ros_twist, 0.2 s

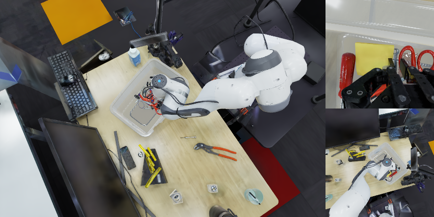R 460 -215 35, -9 0 -100, 93 37 -8, 17. Camera 719 84 1252, -18 -22 -96, -77 64 0

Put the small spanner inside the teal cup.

twist: {linear: {x: -0.002, y: -0.001, z: -0.006}, angular: {x: 0.00, y: 0.00, z: 0.00}}
gripper: {position: 0.017}
